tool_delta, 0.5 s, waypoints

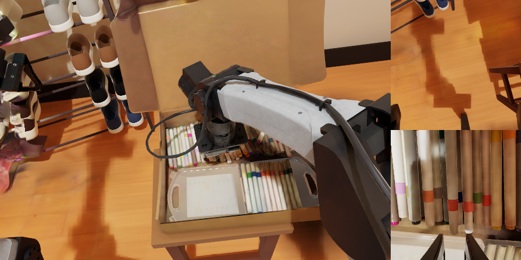R 0 529 371, -2 97 25, 99 -3 17, 19. L -386 310 400, 7 88 46, 99 1 -16, 98. Camera 589, -9 77 63, 99 11 0

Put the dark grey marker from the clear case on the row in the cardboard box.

R391637473492504518499 L500500500
